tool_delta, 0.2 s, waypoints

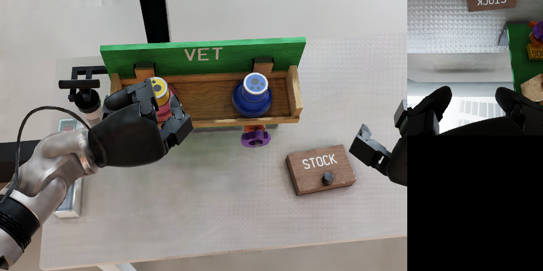R 259 544 272, -7 61 79, -100 0 -8, 55, tips -14 49 130, -16 114 128, -47 42 59. L -70 522 309, 16 33 93, 98 0 -17, 49, tips 10 54 126, 10 112 133, 45 42 55. Camera 776, 0 90 44, 100 0 0

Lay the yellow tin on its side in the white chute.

R500500500501500499505t500501500i500499500m500500500 L500498508501500499506t500501500i500499500
